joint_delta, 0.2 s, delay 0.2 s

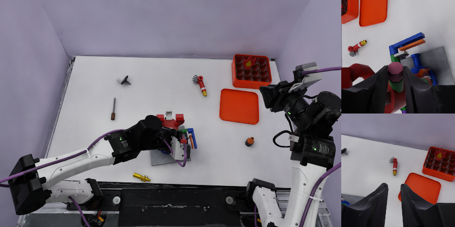R joints -17 46 68 -31 -35 0, 261 -283 402, 95 30 -12, 30 -95 -8, 17. L joints -59 69 49 -9 12 47, 187 -24 204, 27 -83 -49, -81 7 -58, 20. Camera -166 15 965, 51 0 -86, 0 -100 0

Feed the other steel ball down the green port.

R500500500500500500501 L416576556515235334480
